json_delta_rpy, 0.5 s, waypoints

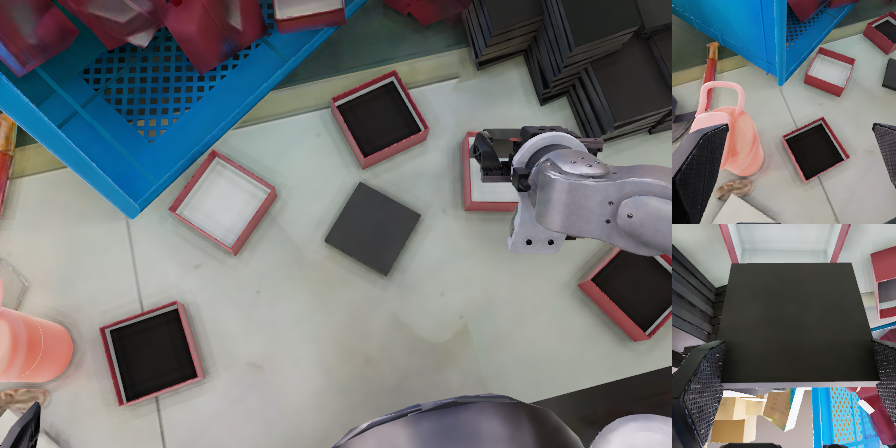R 309 -209 121, 58 -15 -80, 23 97 -1, 74. L 163 281 265, 76 -30 -58, -36 -93 1, 82. Camera 111 34 714, 26 -6 -96, -23 -97 0

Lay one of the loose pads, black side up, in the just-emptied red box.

{"right": {"position": {"x": 2.5, "y": -1.5, "z": -21.7}, "rotation": {"roll": -9.2, "pitch": 0.9, "yaw": -0.7}, "grip": 0.84}, "left": {"position": {"x": 0.0, "y": 0.1, "z": 0.0}}}
